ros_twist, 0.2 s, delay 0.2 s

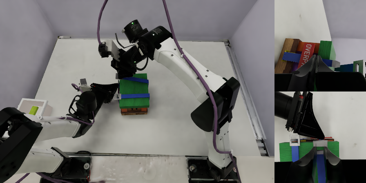R 346 85 198, -5 72 -70, 100 6 -1, 14. L 344 118 107, 93 -27 -26, 20 -24 95, 0. Camera 9 3 706, 45 1 -89, 2 -100 -1

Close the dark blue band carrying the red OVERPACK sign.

right_twist: {linear: {x: 0.006, y: 0.019, z: -0.038}, angular: {x: -0.12, y: -0.02, z: -0.01}}
right_gripper: {position: 0.014}
left_twist: {linear: {x: 0.000, y: 0.000, z: 0.000}, angular: {x: 0.00, y: 0.00, z: 0.00}}
left_gripper: {position: 0.000}
